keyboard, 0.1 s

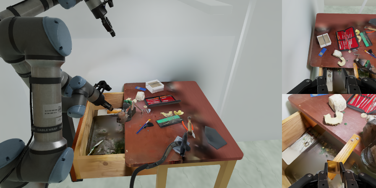R -185 707 980, 39 80 45, 75 0 -66, 28. L -162 315 1180, 47 88 6, 13 0 -99, 35. Camera 742, 0 53 85, 100 -1 0

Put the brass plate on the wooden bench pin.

R> f1 x28 L> x1
